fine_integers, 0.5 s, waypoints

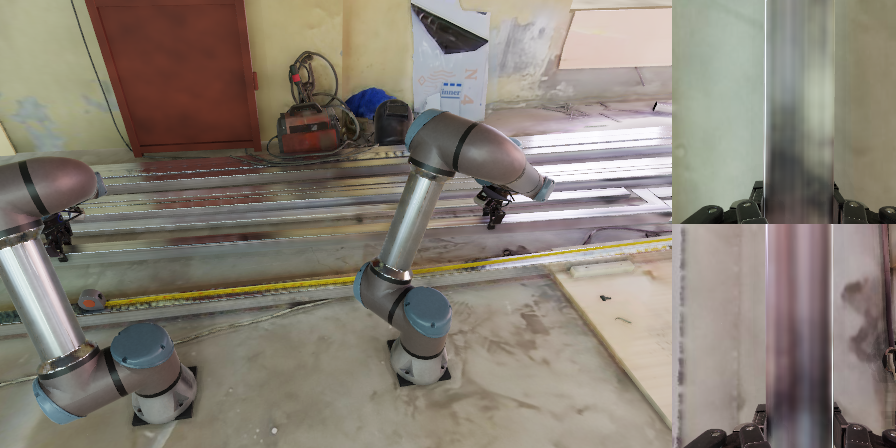R 466 -730 73, 0 0 -100, -100 5 0, 50. L 528 717 64, -1 0 -100, 100 -4 -1, 50. Camera -620 -10 1003, 77 -12 -62, -15 -99 0
46582,-72965,7250,-21637,22734,-3,5037,52789,71734,6422,-22619,-21713,163,5040

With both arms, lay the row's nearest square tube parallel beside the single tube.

45001,-73035,7729,-21841,22557,-193,940,49371,71733,6963,-22555,-21878,87,1017
